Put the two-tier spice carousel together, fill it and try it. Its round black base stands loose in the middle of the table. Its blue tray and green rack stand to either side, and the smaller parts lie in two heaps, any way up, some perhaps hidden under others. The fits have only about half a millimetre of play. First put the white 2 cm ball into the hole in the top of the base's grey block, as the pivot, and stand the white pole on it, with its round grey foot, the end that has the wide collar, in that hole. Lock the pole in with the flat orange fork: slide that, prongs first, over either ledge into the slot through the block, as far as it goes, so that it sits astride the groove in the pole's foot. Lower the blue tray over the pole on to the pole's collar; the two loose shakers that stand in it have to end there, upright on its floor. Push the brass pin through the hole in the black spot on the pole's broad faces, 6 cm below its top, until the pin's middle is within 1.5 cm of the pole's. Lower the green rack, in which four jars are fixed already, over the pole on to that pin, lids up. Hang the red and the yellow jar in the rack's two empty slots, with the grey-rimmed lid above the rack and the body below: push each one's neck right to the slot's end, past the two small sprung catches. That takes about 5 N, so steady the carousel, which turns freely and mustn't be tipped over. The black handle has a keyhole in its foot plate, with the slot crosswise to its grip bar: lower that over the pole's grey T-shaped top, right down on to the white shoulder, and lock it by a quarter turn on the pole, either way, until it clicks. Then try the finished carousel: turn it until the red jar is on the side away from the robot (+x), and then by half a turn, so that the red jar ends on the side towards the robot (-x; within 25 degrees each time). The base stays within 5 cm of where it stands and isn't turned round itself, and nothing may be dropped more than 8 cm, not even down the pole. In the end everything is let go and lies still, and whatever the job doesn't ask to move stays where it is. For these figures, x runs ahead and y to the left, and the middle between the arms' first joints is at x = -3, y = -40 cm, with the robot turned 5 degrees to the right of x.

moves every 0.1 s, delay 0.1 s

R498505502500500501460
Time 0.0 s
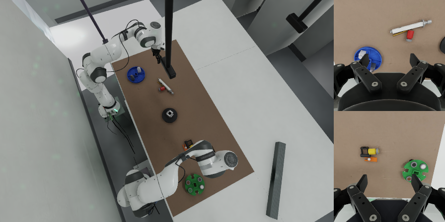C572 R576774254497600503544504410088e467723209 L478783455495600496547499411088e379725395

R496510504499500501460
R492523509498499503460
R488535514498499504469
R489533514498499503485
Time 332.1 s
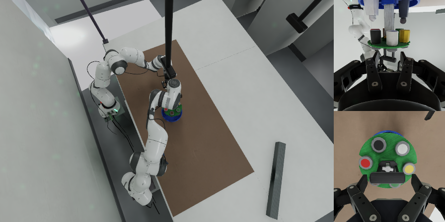C572 R514789358501600498581501558088e476738245 L509805391513499401599499513051e404746423

R500480499
R500470499
R497458493
R495452488
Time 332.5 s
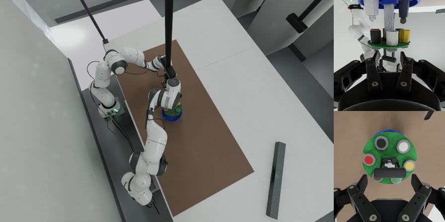C572 R513781356501600497581501558088e476738245 L509805390513499401599499513051e404746423

R492452480
R489453474
R488463474
R487472477
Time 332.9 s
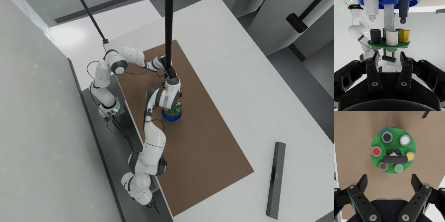C572 R511768351502600497582500558088e474737244 L509805390513499401599499513051e404746423

R490484484
R493493489
R494500493501500503500
R495502494501500503500
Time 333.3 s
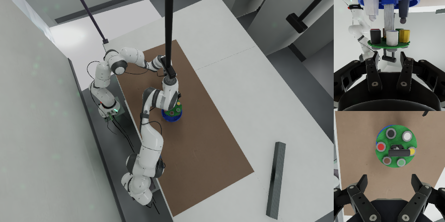C572 R510763348504600497581498558088e472735242 L509805390513499401599499513051e404746423

R495502494501500503500
R494502494501500503500
R495501495
R496500496
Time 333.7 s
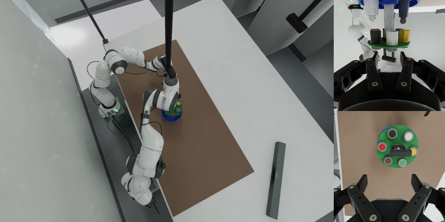C572 R510764347501600497582500558088e472735241 L509805390513499401599499513051e404746423

R497501498
R498501499
R499502501
R501501502
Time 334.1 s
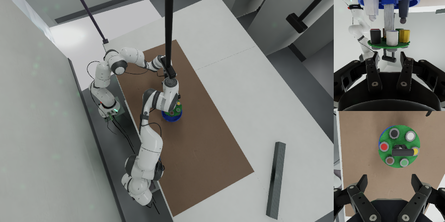C572 R509764346502600498582500558088e472733239 L509805390513499401599499513051e404746423

R501501502
R501500502
R501500502
R501500502
R501500502
R501500502
R501500502
R501500502
R501500502
R501500502
R500500502
R500500502
R500500502
R500500502
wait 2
